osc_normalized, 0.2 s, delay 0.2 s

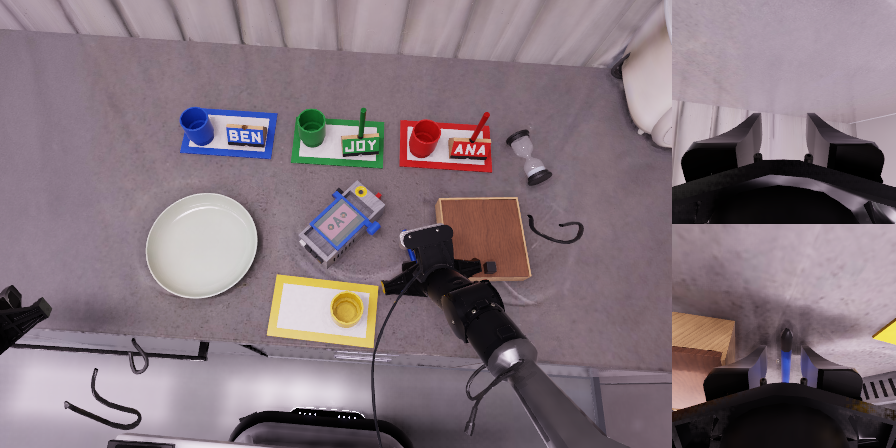R 363 -167 16, 48 14 -86, -29 96 0, 33. L 232 425 191, 67 36 -65, -48 88 0, 35. Camera 152 -26 762, 35 1 -94, 5 -100 1

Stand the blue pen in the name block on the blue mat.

[-0.004, -0.003, 0.001, -0.006, 0.011, 0.000, 1.00, 0.000, 0.000, 0.000, 0.000, 0.000, 0.000, 0.16]
